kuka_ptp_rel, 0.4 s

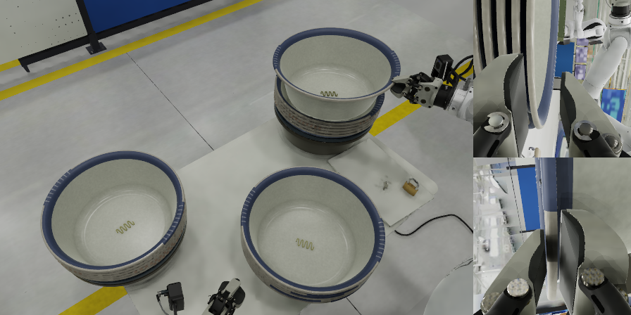R joints -80 -36 97 -104 55 28 12, 561 -370 373, 94 32 -14, -13 -4 -99, 8. L joints 97 -35 -88 -90 -49 -10 -63, 390 268 216, 41 -90 -12, 4 -12 99, 19. Camera 145 430 1043, 51 -35 -78, -56 -83 0

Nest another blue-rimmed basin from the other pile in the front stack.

R: PTP_REL {A1 -10.90, A2 5.67, A3 8.42, A4 -1.73, A5 3.29, A6 -4.55, A7 25.33}
R: GRIP(0.0)
L: PTP_REL {A1 8.91, A2 -2.80, A3 -11.50, A4 -1.46, A5 -0.66, A6 3.34, A7 18.25}
L: GRIP(19.8)
